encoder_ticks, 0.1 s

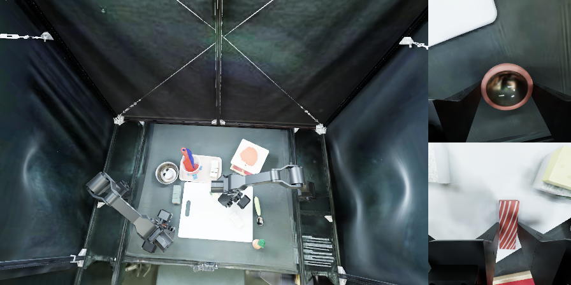R joints -5 117 77 -51 0 -47, -1 -99 22, 0 -1 -100, 68 73 0, 22. L joints -37 98 59 -51 0 -19, -187 248 28, 0 0 -100, -93 38 0, 62. Camera -242 -27 1243, 40 2 -92, 2 -100 -1
1994,3379,2929,1468,2048,1517,22,1629,3164,2719,1471,2049,1836,62

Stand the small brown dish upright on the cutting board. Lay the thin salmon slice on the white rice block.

1994,3370,2938,1452,2048,1517,16,1629,3150,2743,1431,2049,1836,56
